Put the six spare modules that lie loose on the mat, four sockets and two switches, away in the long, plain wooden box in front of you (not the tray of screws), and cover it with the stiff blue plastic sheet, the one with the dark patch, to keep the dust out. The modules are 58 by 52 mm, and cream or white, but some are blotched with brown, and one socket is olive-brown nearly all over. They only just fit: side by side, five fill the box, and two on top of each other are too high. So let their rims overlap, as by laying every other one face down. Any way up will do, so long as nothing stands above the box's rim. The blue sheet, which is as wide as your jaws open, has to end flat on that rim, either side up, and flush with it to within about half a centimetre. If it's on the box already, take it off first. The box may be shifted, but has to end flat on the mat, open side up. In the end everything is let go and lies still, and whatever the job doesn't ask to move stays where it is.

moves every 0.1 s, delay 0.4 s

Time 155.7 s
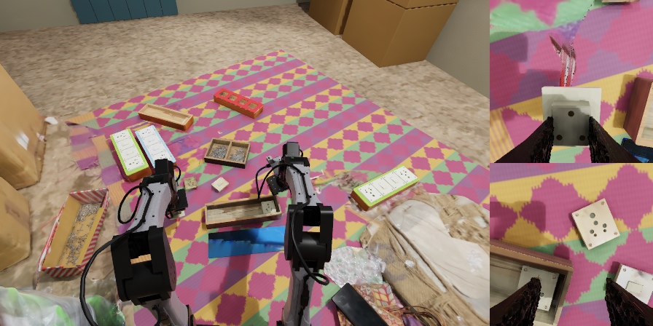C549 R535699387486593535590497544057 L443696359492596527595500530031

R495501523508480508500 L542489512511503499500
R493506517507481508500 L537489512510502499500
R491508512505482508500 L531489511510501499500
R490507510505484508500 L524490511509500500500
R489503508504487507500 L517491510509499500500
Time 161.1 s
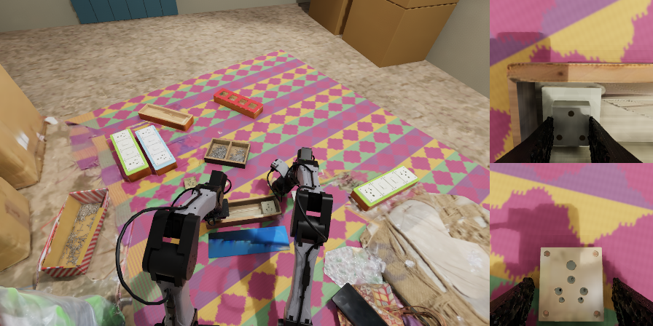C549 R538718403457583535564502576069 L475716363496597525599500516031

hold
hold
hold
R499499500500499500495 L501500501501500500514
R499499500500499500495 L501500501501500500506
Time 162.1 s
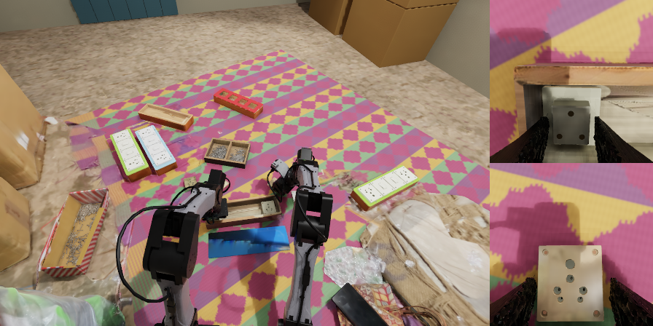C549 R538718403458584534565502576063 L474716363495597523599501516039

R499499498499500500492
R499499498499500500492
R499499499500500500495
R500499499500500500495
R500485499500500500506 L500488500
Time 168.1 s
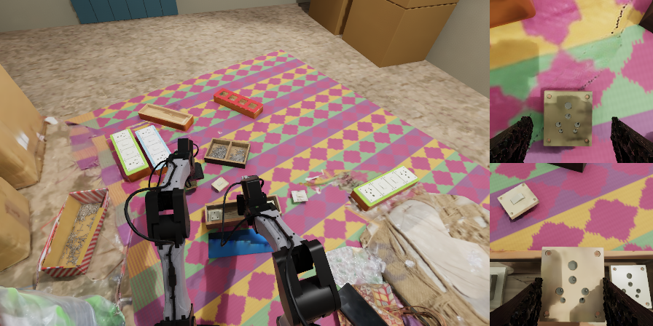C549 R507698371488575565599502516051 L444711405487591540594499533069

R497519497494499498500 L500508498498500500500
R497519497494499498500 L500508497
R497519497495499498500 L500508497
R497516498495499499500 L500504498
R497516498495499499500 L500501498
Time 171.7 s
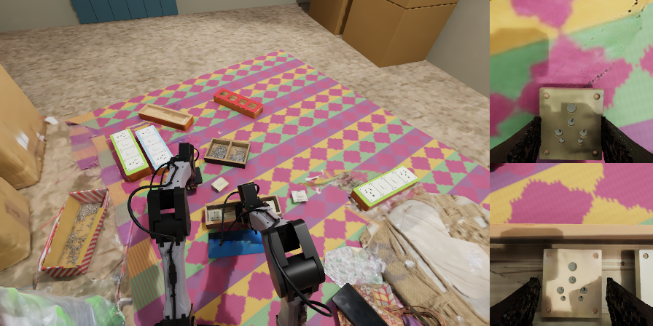C549 R507714369492584554599499516059 L443718404487592536594500533051

R514452508505522501500 L500485500
R523459509505526500500 L500471500
R532472510504528500500 L501456500501501500500
R537480510504529499500 L501443503504502500500
R532485508504523499500 L501447505506502500500
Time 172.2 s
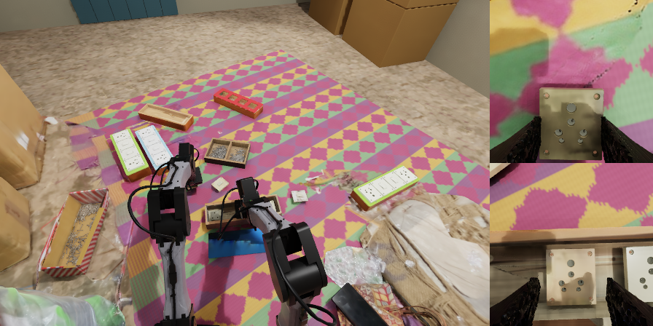C549 R507707369495585552599500510059 L443718404487592536594500533051

R535488511504523499500 L509444498507503500500
R536491512504524499500 L516438492508504499500
R532493512503521499500 L517439493509503499500
R531495511503521498500 L526450486509504499500
R531497510502520498500 L536466480508505498500
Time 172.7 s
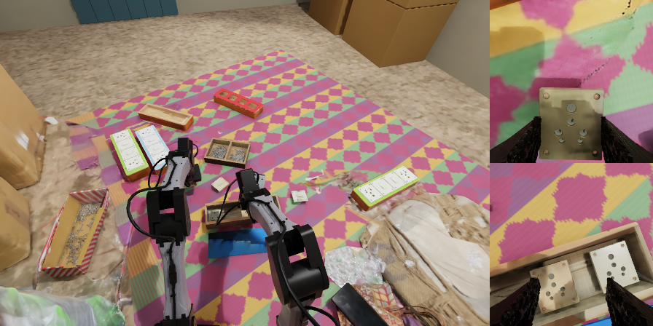C549 R514700372509583554599500483059 L443712402488594532595502532051

R532496510503521498500 L543477476507505498500
R527496508503517498500 L534476491510503498500
R527495507502517498500 L531471496513502498500
R528495508502518498500 L530469495515501498500
R532495510502520498500 L535471487514501498500
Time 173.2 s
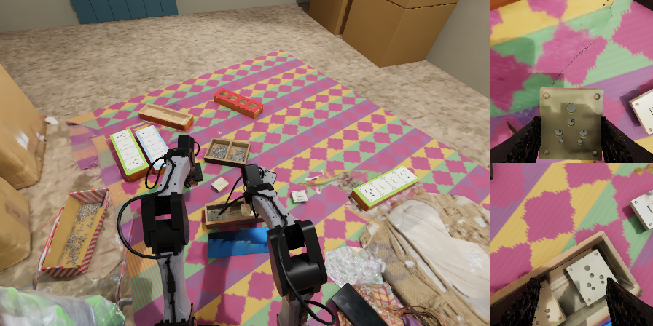C549 R522699376521582553592501461059 L449702393489594533596502528051

R528497506502516497500 L530470495514501498500
R528497505501516497500 L531471496514500497500
R529497505501517497500 L530473494514500497500
R532496508502520497500 L534476486513500497500
R529497505502517497500 L530474493513500497500
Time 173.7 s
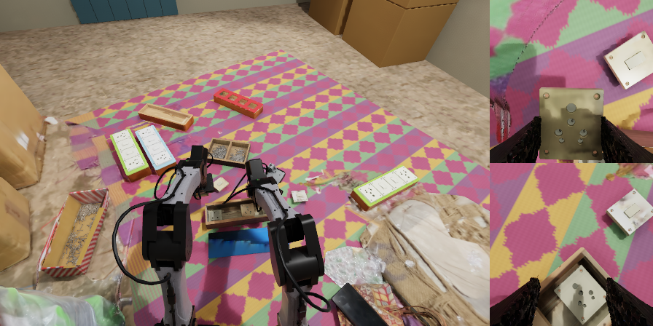C549 R529699380530581550583503445059 L462702382492594534598501522051

R529498503501517497500 L531473494514500497500
R529498503501518497500 L531475492514499497500
R532497506501520497500 L535477485513500497500
R529497503501516497500 L530477492512500497500
R533498502500520497500 L524486498512499496500
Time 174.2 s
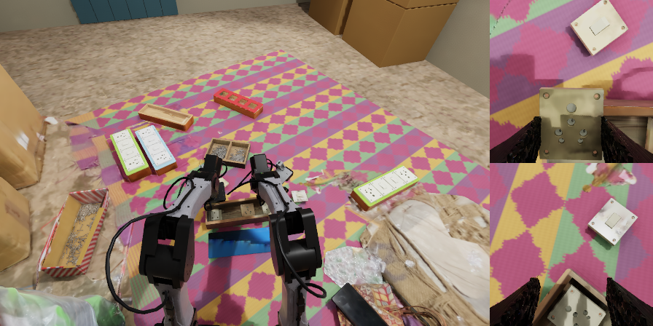C549 R536699383539581545573503432059 L473700374494592538598499518051

R538498503500523497500 L519497500512497496500
R543498507501528497500 L514497502510497496500
R546500505500530497500 L512488507510498496500
R536500497499523496500 L509477515512498496500
R532505494498521496500 L507477515512498496500
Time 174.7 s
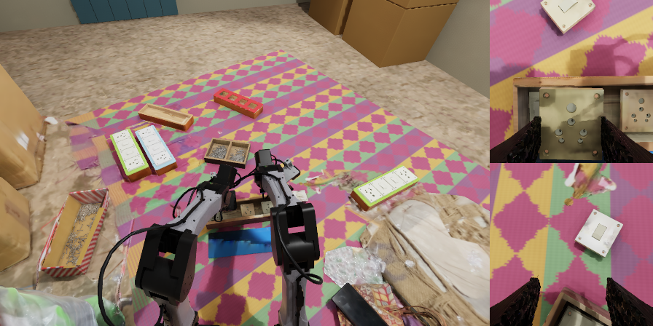C549 R543699387546580539559505419059 L483701366495591542599499514051

R528508491497520496500 L507478513510498496500
R528509496498520496500 L507478511510498496500
R525508493497515496500 L506481509508498497500
R520509489496512496500 L505486506506499498500
R516508489497509496500 L503494504
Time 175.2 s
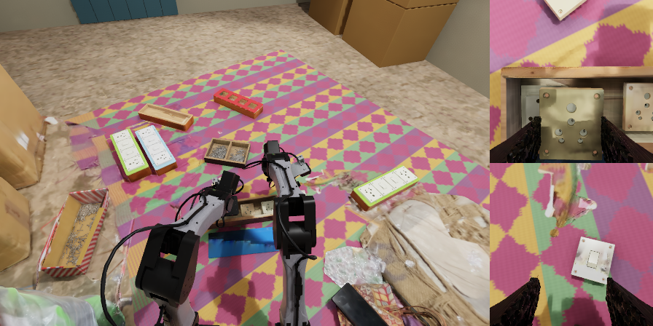C549 R553699392554579528535509407059 L484704365495590543599498515051

R514508492498508496500 L501499502
R514509492497507496500
R514509493497507496500
R514509493497506496500
R514507493497506496500
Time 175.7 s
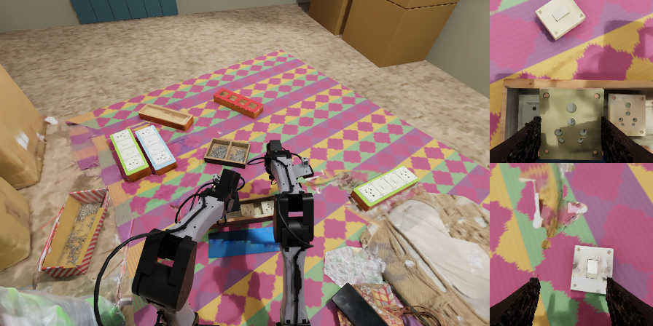C549 R557703393557579520521510403059 L486699367497586550598494516051

R514504493497505495500
R514502493497504495500
R514501493497504495500
R513500493497503496500
R513500493497503496500
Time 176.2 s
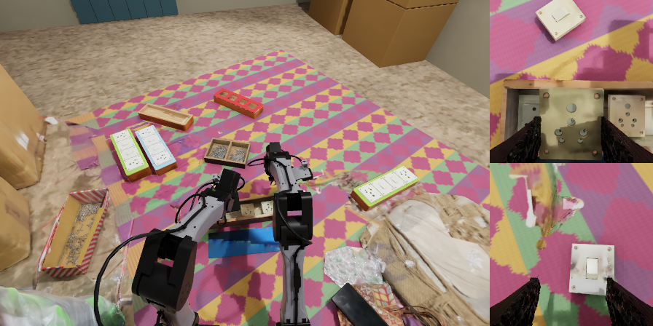C549 R557706393558580518517510402059 L486699367497586550598494517051

R513500493497503496500
R512500494497503496500
R508500495498502497500
R504500497
hold
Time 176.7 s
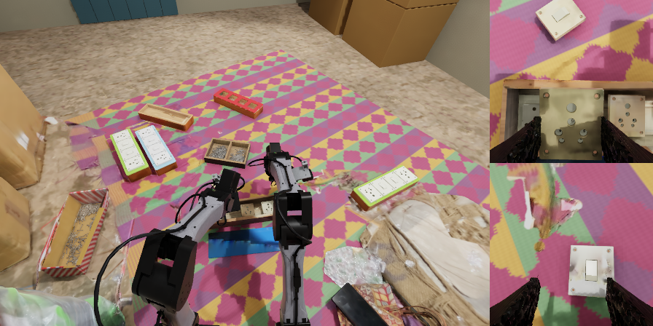C549 R558707393559579517516510402059 L486699367497586550598494517051

hold
hold
hold
hold
hold
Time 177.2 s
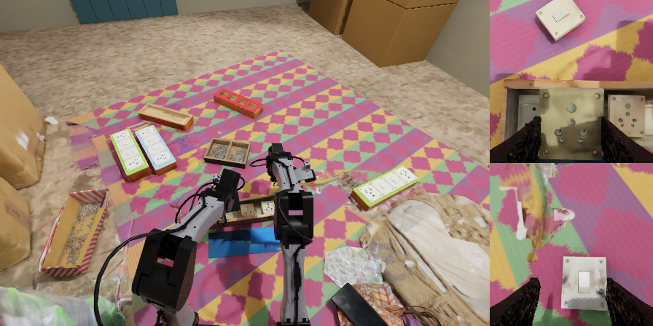C549 R561707391562577514514507401059 L486699367497586550598494517051

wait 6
R499499501
R499499501
R498507499498501500511 L500509499497500501500
R498516497497502501511 L500517498495500501500
R499522495495502500506 L499524497493500502500
R500526495494502500500 L499527496493500502500
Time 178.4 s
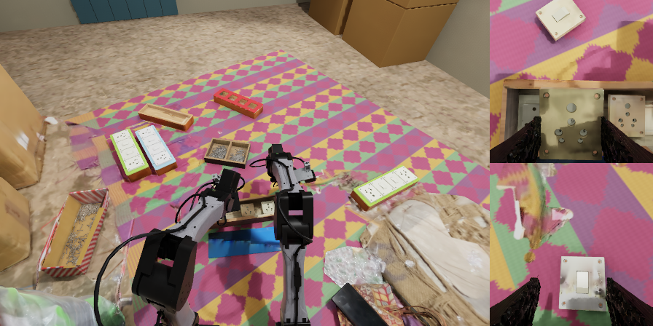C549 R561707391562577514514507401059 L486699367497586550598494517051

R499523496494501500500 L499519496495500502500
R500519496495501500500 L499516496496500501500
R500514498496500500500 L499515496496500501500
R500512498497500500500 L499516496496500501500
R499513498497500500500 L499517496495500501500
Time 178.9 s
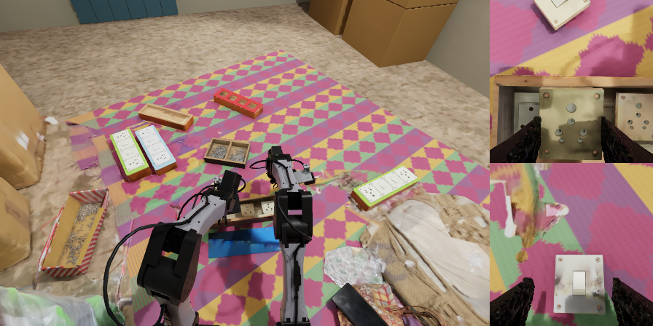C549 R561711390562578510512504401069 L486705367495589545599497517051

R499515498496500500500 L499515497496500501500
R500516498496500500500 L499514497496500501500
R500515498496500500500 L499513497496500501500
R500511499 L499513498496500501500
R500507499 L499510498
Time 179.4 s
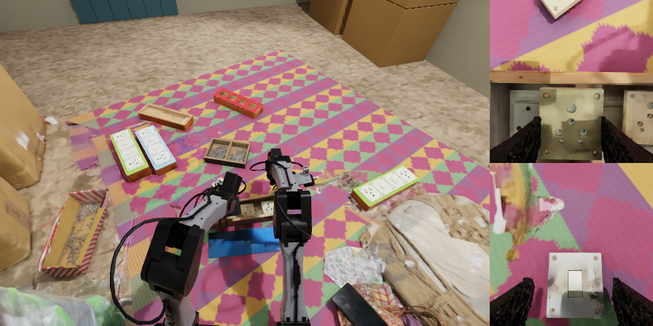C549 R561714389562578509511502401069 L485709366494591542599499517051

R500507499 L499507499
R499507499 L499505499
R499506500 L499504499
R500504500 L499504498
L499505498
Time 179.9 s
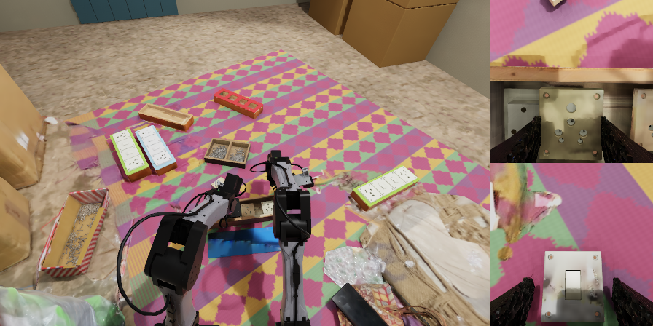C549 R561716389562578507511500401069 L485712366493592539599500517051

R500496502 L499504498
R499496502 L499503498
R500497501 L499502499
hold
hold
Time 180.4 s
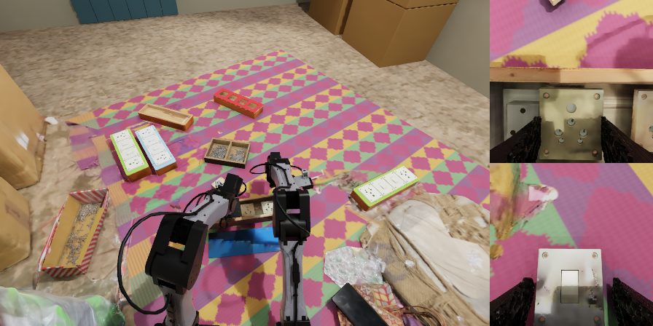C549 R561718388562578505511497401069 L485713366493592539599500517051

hold
R500499500500500500495 L500500499500500500514
R500499500500500500495 L500500499500500500506
R500499500501500500492
R500499500501500500492
R500499500501500500492
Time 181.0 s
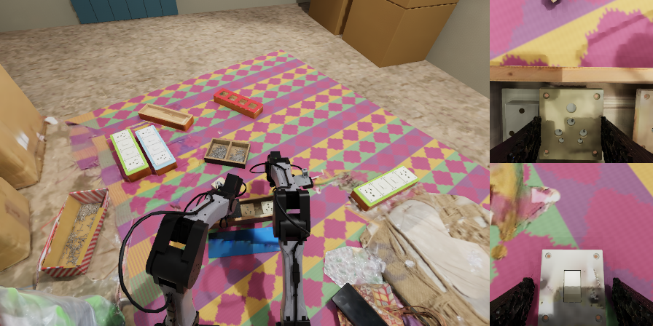C549 R561718389562578505511498401068 L485713366493592538599501517053

R500500500501500500492
R500500500501500500492
R500500500500500500492
R500500500501500500492
R500500500501500500495
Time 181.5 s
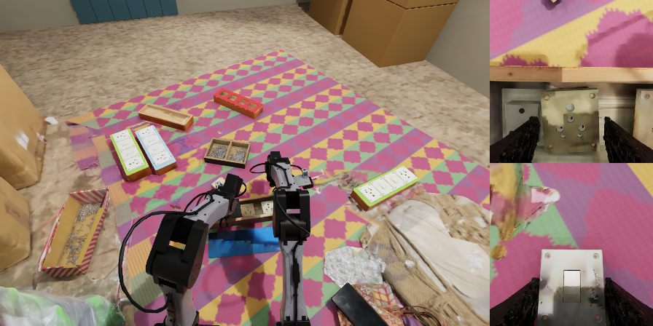C549 R561718389562578505511498401055 L485713366493592538599501517057

R500500500500500500495
R500485501500500501506 L500487499
R500470500 L500474499
R499460501501493500500 L499462502501506500500
R498453503502485500500 L499453506503511500500
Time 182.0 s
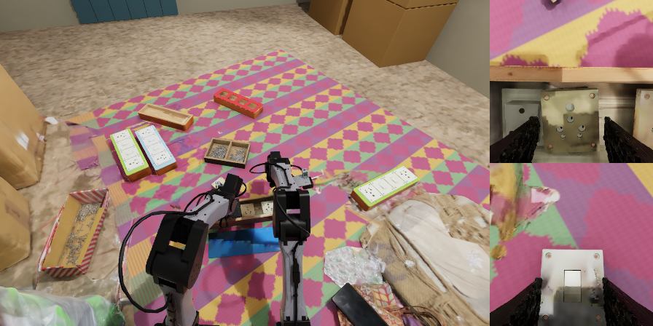C549 R561718388562578506512498401051 L485713366493592538599501517057

R497451501502478499500 L497455515504518500500
R495450507505473500500 L495462522503522499500
R489455512507471500500 L493476529502525499500
R483460514507470500500 L494488531502528500500
R476468513507469501500 L497501532500530500500
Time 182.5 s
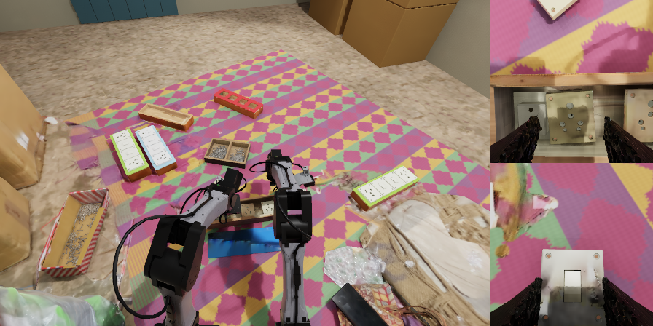C549 R561711386562578507518495402051 L485706368493592539599502512057

R469473512508468501500 L499508532499530500500
R463478512508467501500 L500505535500531499500
R460480513509467501500 L500501536502531499500
R459481514510467501500 L500500535502531499500
R460481514511467502500 L501501533502531498500
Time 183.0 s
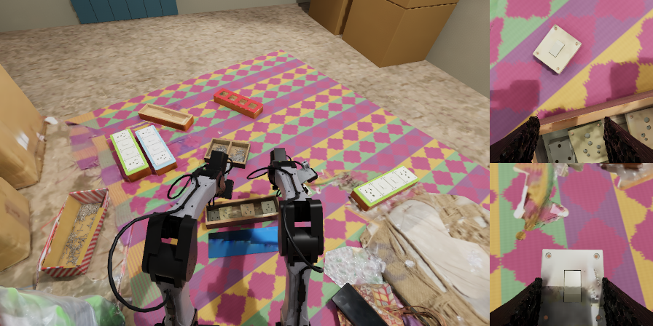C549 R559700382558578525547494412051 L480697381504590544599503486057

R459480514511467502500 L501508530501531498500
R458478515512467502500 L501515526500530498500
R457478514512467502500 L504526514499526498500
R455478513512467503500 L507533504498521497500
R455478513512467503500 L509526496498515497500
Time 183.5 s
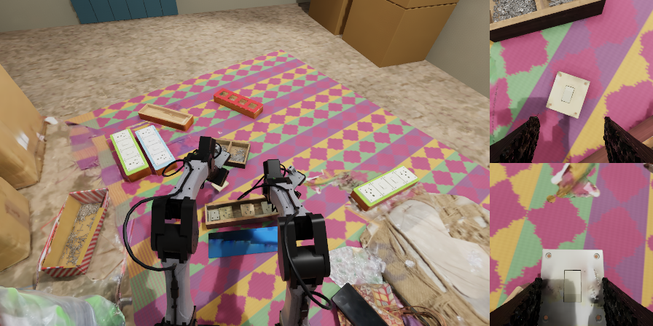C549 R547700377545578543575494434051 L476697398516588545589506455057

R454477512512466503500 L509515496499510496500
R454476511513466503500 L507508497499506496500
R453476510513466503500 L507507497499505496500
R462475513512474503500 L506507497499504496500
R464476514512475504500 L506507498499503496500
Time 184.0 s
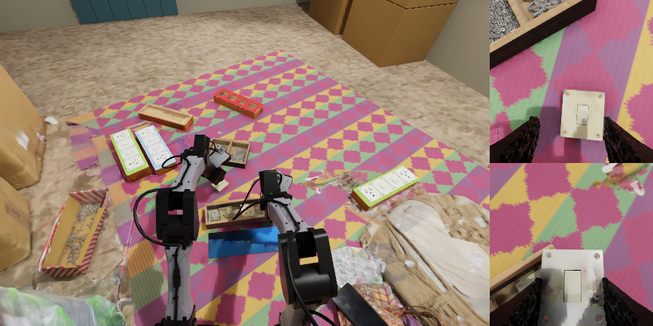C549 R536700373526578556593495463051 L475705405525588540576507436057

R466478513512476504500 L504508498498502496500
R466480511512477504500 L502508498498501497500
R471478512512481504500 L501507499
R474479515512485504500 L500504499
R477480515512487504500
